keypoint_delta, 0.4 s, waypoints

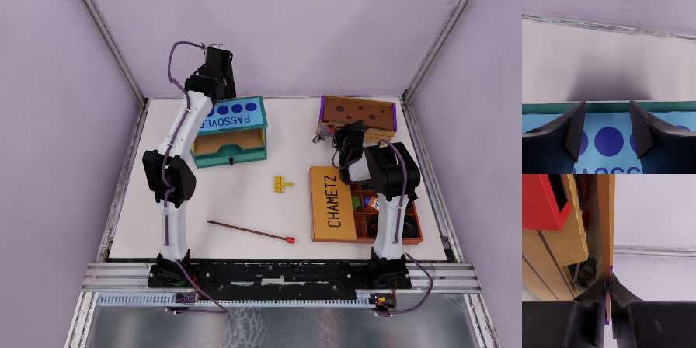R 344 852 693, 18 8 98, 1 -100 8, 6. L -154 702 712, -11 61 78, 99 -1 14, 53. Camera 954, -2 87 49, 100 2 0

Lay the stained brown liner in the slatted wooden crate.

R497513501500492501500504500 L500500500505502501496502499
